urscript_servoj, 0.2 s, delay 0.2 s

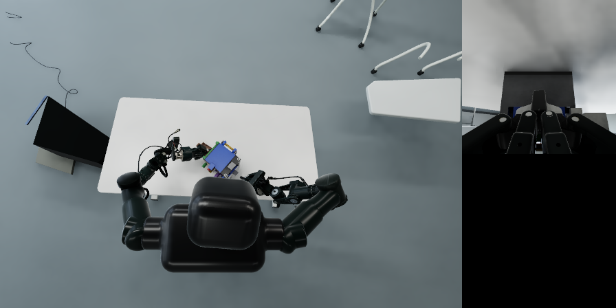R joints 55 -41 -26 109 -113 -8 -25, 275 -113 68, 44 56 -71, -79 62 0, 3. L joints -43 14 -17 -39 44 -44 -24, 416 62 96, 26 -89 -37, 24 -32 92, 0. Camera 10 -45 1283, 31 0 -95, 2 -100 1
servoj([0.9681, -0.7111, -0.4525, 1.9008, -1.9787, -0.1368, -0.4409]) # right
rq_move(246) # right
servoj([-0.7429, 0.2393, -0.2945, -0.6834, 0.7743, -0.7592, -0.4139]) # left
rq_move(255) # left

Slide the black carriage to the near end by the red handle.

servoj([-0.7357, 0.2526, -0.2965, -0.7348, 0.7563, -0.7382, -0.3805]) # left
